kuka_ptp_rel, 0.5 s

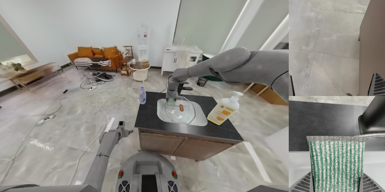R joints 46 -16 -143 -57 161 -25 -38, 681 -253 22, 33 -22 -92, -18 -97 17, 70. L joints 66 0 1 -103 -1 56 -1, 447 211 -182, 51 -3 -86, -1 -100 3, 119. Base. Camera 52 26 640, 75 0 -66, 0 -100 0

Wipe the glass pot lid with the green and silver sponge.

R: PTP_REL {A1 -0.34, A2 -0.06, A3 0.01, A4 2.58, A5 -0.15, A6 -2.91, A7 0.89}
R: GRIP(66.4)
